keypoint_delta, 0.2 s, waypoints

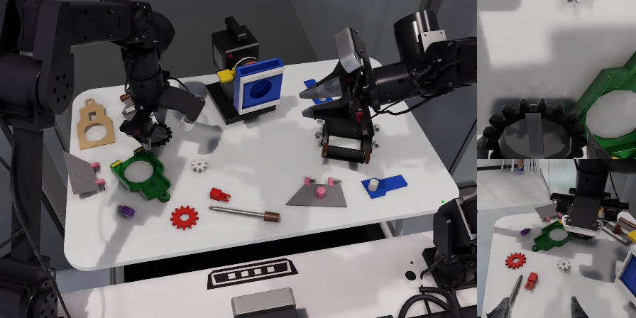R 113 502 547, -95 32 1, 1 0 100, 37. L -165 651 632, -1 100 -1, -29 -2 -96, 68. Camera 698, 0 76 65, 100 0 0

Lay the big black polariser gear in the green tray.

R500500500500500505500500496 L494491487521501510484499493
